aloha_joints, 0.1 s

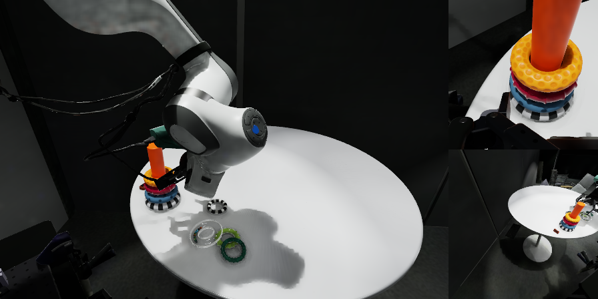R joints -6 20 -13 -127 53 109 32, 476 23 114, -7 76 -64, 100 9 0, 88. Camera 192 -493 508, 60 65 -47, 73 -68 -1
[-0.100, 0.357, -0.219, -2.212, 0.932, 1.902, 0.555, 1.00]

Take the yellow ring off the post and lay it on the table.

[-0.092, 0.361, -0.210, -2.224, 0.948, 1.919, 0.548, 1.00]
